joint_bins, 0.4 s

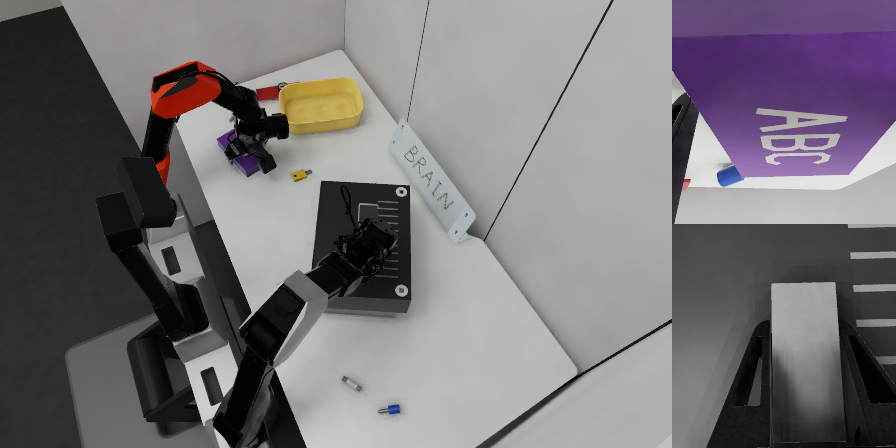R joints 21 115 -78 6 28 -22, 421 -91 138, 40 71 -58, 86 -50 -1, 30. L joints -8 115 -67 48 22 65, 281 354 26, -7 33 -94, -98 -22 -1, 102. Camera 107 -571 1157, 23 45 -86, 90 -45 0

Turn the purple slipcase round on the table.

128 129 127 129 129 127 0 128 127 130 125 128 129 255
